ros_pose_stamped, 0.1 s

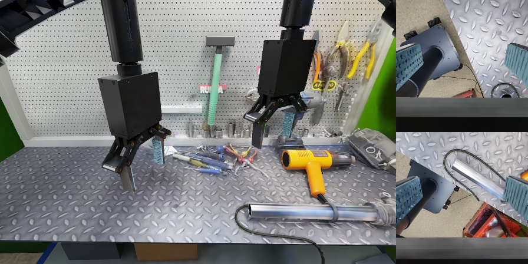R 471 -161 244, 0 0 -100, 52 -86 0, 84. L 413 112 196, 0 0 -100, 91 -42 0, 84. Base. Head 0 26. Camera 100 0 451, 90 1 -44, 1 -100 -1
right_pose: {position: {x: 0.4709, y: -0.1612, z: 0.2442}, orientation: {x: -0.963, y: -0.269, z: 0.002, w: 0.002}}
right_gripper: {position: 0.0844}
left_pose: {position: {x: 0.4126, y: 0.1116, z: 0.1960}, orientation: {x: -0.842, y: -0.539, z: 0.000, w: 0.001}}
left_gripper: {position: 0.0844}
base: {forward: 0.0000, left: 0.0000, turn_left: 0.000}
head: {pan: 0.000, tilt: 0.459}

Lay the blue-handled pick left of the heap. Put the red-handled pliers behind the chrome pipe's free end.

right_pose: {position: {x: 0.4709, y: -0.1612, z: 0.2441}, orientation: {x: -0.963, y: -0.269, z: 0.003, w: 0.002}}
left_pose: {position: {x: 0.4125, y: 0.1115, z: 0.1957}, orientation: {x: -0.842, y: -0.540, z: 0.000, w: 0.001}}
base: {forward: 0.0098, left: 0.0001, turn_left: -0.001}
